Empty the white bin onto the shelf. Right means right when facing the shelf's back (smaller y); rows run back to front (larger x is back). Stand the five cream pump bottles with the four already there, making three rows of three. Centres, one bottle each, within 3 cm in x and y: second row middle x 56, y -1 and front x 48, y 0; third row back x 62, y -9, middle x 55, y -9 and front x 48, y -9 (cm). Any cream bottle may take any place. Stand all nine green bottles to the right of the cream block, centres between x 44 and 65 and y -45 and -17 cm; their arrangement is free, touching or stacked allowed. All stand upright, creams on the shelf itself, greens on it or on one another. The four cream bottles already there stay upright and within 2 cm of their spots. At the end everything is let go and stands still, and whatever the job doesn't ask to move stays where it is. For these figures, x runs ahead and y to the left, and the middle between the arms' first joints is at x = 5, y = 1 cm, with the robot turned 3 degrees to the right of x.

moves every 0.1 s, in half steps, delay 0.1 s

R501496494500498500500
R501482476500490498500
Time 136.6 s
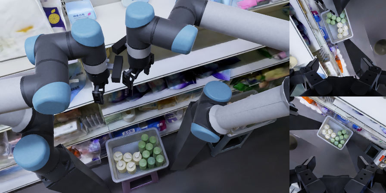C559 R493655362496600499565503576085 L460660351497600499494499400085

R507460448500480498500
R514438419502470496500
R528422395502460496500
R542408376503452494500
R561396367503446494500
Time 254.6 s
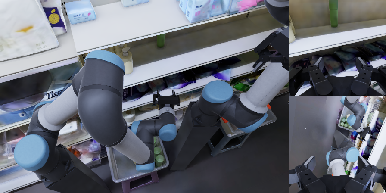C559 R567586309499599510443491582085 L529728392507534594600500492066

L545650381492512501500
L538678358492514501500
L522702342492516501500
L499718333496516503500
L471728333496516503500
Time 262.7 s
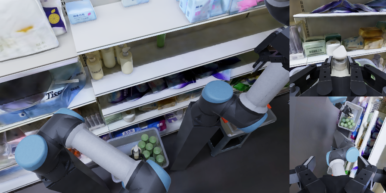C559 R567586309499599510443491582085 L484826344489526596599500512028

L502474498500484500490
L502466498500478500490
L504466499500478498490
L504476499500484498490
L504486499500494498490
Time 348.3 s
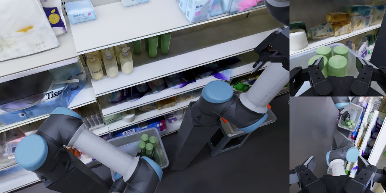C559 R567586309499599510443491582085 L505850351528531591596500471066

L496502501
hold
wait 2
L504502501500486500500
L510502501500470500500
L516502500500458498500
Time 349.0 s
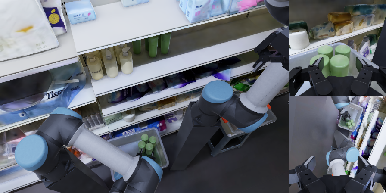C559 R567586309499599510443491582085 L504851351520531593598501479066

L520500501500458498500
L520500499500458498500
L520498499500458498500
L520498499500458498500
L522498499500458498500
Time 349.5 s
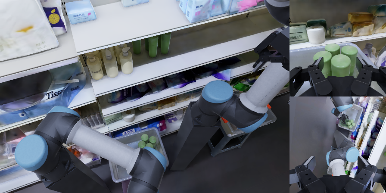C559 R567586309499599510443491582085 L507852351488530595599501512066

L522502499498458498500
L522504501498458498500
L513512506500470498500
L507520509500482500500
L498526512
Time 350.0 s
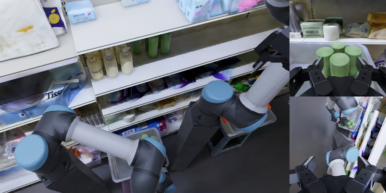C559 R567586309499599510443491582085 L510854352464531588593500538066

L496528514
L492526515
L494524517
L494518517
L494516519
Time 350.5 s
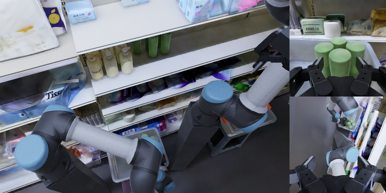C559 R567586309499599510443491582085 L509859355463531587592501539066

L494512519
L493510521
L494506519
L494506519
L494504515
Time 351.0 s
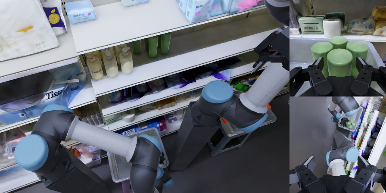C559 R567586309499599510443491582085 L508861359463531587592500539066

L494504513
L497502508500500500460
L497500506500500500460
L498500502500500500460
L498500502500500500460
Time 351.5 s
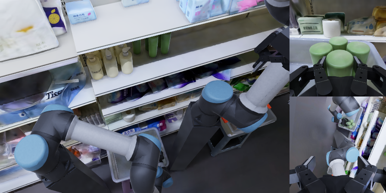C559 R567586309499599510443491582085 L507862361463531587592500539051

L500500502500500500460
L500500502500500500460
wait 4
L500492500
L500484500
L502472500
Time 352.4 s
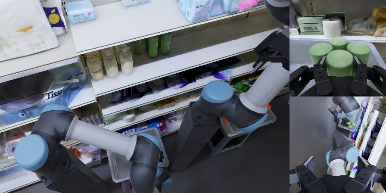C559 R567586309499599510443491582085 L506861361463531587592501539051

L504466499
L506464499
L506464497
L508462497
L508462497
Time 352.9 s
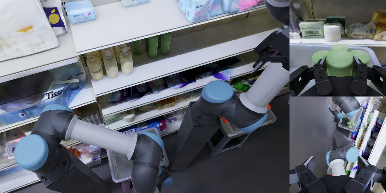C559 R567586309499599510443491582085 L506854362463531587592501539051

L510464497500504498490
L508464497500508498490
L508462497500510498490
L508460497500510498490
L510462497500510500490
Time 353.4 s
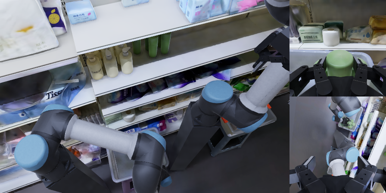C559 R567586309499599510443491582085 L506847362467531589594500535051

L510462497500512500490
L510462497500512500490
L509468495500508498490
L511468495500508498490
L509468495500508498490
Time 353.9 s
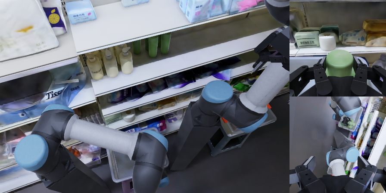C559 R567586309499599510443491582085 L506840362473531591596500528051

L508462497500512500490
L508462497500510500490
L510460497500512500490
L511462495500510498490
L511462495498512498490
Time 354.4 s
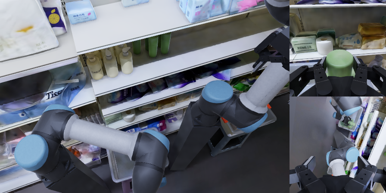C559 R567586309499599510443491582085 L506833362481530593598501520051

L508470497498508498490
L508468497500508500490
L508468497500508500490
L509462495500510498490
L509462495500512498490
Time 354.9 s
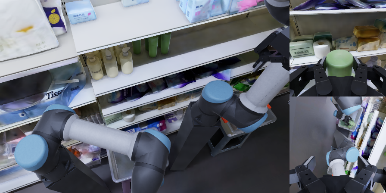C559 R567586309499599510443491582085 L506827362487531594599501514051

L509460495500512498490
L508460497500512500490
L508462497500510500490
L508470497500508500490
L509482495
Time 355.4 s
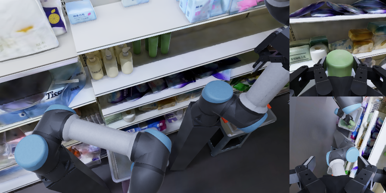C559 R567586309499599510443491582085 L506819362494531595600501506051

L509492495
L509494495
L508494497
L508494497
L508496497
L506496497
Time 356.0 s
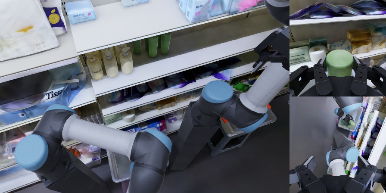C559 R567586309499599510443491582085 L507818362495531595600501505051

L504498499
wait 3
L508492501
L527466508498498500490
L556428519
L580384536496496499490
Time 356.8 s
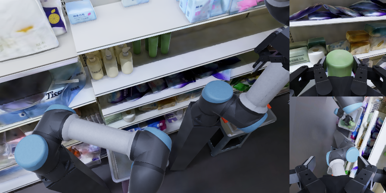C559 R567586309499599510443491582085 L512813362494532595600500506051

L594344556496496499490
L593308576494494499490
L584276597496494499490
L566252615498494500490
L540234630500492500490
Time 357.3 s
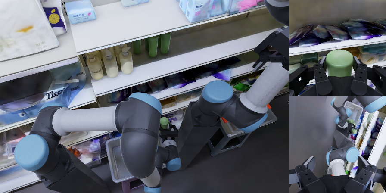C559 R567586309499599510443491582085 L532768380491535593600500510051

L509228636502492500490
L479232634504492501490
L454250625504492502490
L438278609504492502490
L434314590504492502490
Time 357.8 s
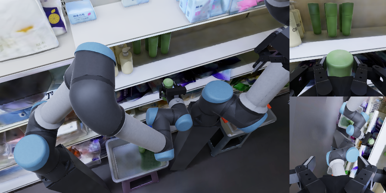C559 R567586309499599510443491582085 L528709409485533593599500516051

L439360565504494501490
L458414541
L480464518
L493492505
hold
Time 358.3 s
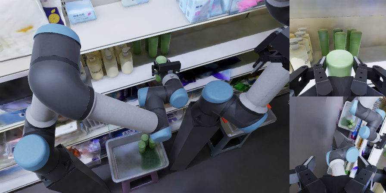C559 R567586309499599510443491582085 L520690418483531593598500518051

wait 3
L488502529500494500490
L458508595498482500490
L413516676498468500490
L373524724496460499490
L360526716496462499490
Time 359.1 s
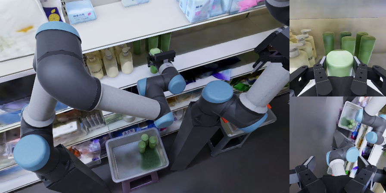C559 R567586309499599510443491582085 L506692444468532589594500534051

L388522653496472499490
L444514574498488500490
L488508519
L502506500
L502508500
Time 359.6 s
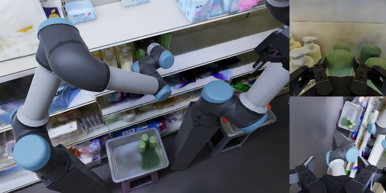C559 R567586309499599510443491582085 L492694463458533584589500545051

L502508500
L502508500
L500504500
hold
hold
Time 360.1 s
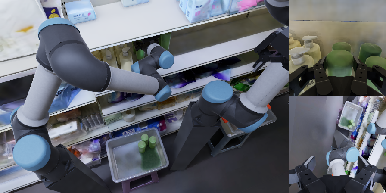C559 R567586309499599510443491582085 L493695463458534584589500545051

hold
L500508500
L500516500
L500518500
L500514500
L500512500
L498510500
L498506500
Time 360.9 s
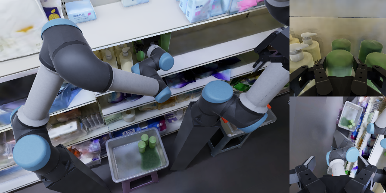C559 R567586309499599510443491582085 L493698463458534584589500545051

L498504500500500502515
L500504500500500502515
L500502500500500500515
L500502500500500500509
L503492492
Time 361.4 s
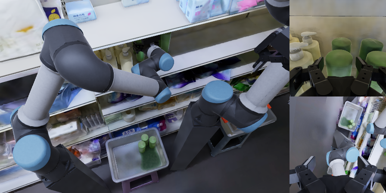C559 R567586309499599510443491582085 L493698463458534584589500545066

L506482487
L508474481
L508474481
L506482487
L503490494
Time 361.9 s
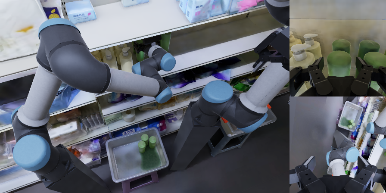C559 R567586309499599510443491582085 L494694460457534584589501545066

L500494498
L500494498
L500494498
L500496500
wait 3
L510506485
L541526447500506500500
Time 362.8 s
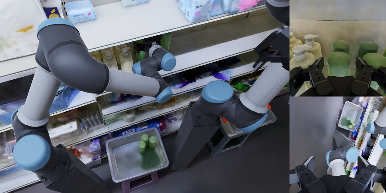C559 R567586309499599510443491582085 L495694459458534584589501545066

L578554393498512498500
L603576342498520498500
L605588308498522498500
L591588290498524500500
L569580291500522500500
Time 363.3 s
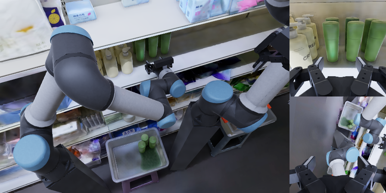C559 R567586309499599510443491582085 L515710425470535589595500532066

L544568312502520500500
L525552352504516501500
L512532407502512500500
L503514460
L499504490
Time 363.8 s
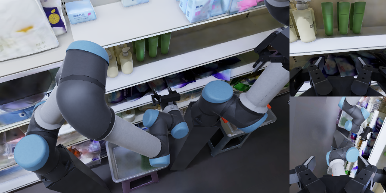C559 R567586309499599510443491582085 L521721395481533593598500520066

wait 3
L502510496
L514534486
L526574471498500500500
L538616454496498499500
L540652441
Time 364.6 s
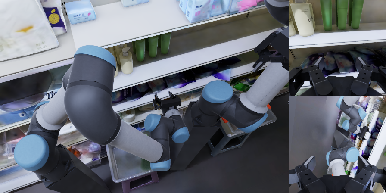C559 R567586309499599510443491582085 L525731390481534592598500520066

L537684428496498499500
L525712418
L507732414
L485744411500498502500
L460748416
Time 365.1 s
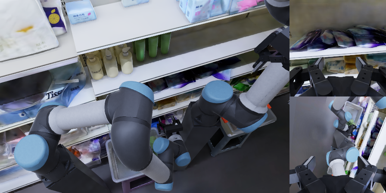C559 R567586309499599510443491582085 L529778372480536591598500521066

L439746422502496502500
L418734433
L402718445504496501500
L394696460504496501500
L395668472506496501500
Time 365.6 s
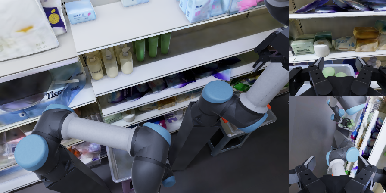C559 R567586309499599510443491582085 L511830357477534591597501524066

L405634484506498501500
L423598490
L450560496
L476528499
L492510501
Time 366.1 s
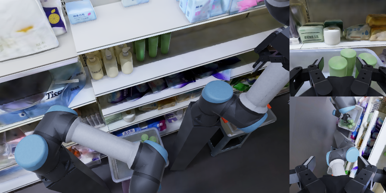C559 R567586309499599510443491582085 L496849355476531592597500525066

L496506501
L496506501
L498504502
hold
hold
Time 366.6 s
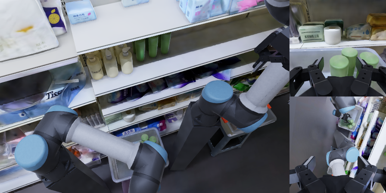C559 R567586309499599510443491582085 L496850355476531592597500525066

hold
L498510504
L497520508
L496528512
L498528514
L498526514
L498526512
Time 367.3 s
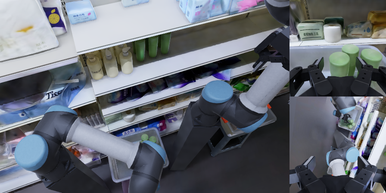C559 R567586309499599510443491582085 L495855357476531592597500525066

L496524514
L496522516
L495518520
L495514520
L495510520
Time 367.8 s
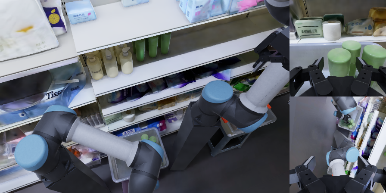C559 R567586309499599510443491582085 L494860361476531592597500525066

L495508520
L495506520
L495504520
L496502516
L496502514
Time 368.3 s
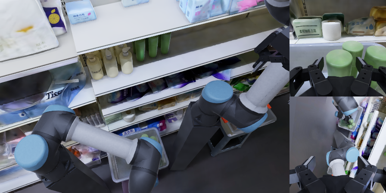C559 R567586309499599510443491582085 L493862365476531592597500525066

L497502508502498500460
L499500504502498500460
L500500500500500500460
L500500502500500500460
L500500502500500500460
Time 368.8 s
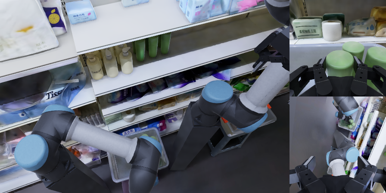C559 R567586309499599510443491582085 L493862366476531592597500525051

L500500500500500500460
hold
hold
hold
hold
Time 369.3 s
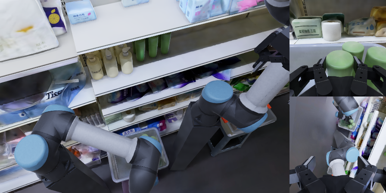C559 R567586309499599510443491582085 L493862366476531592597500526051

L498492500
L498484500
L500472500
L504466499
L504462499
L504464499
L504464499
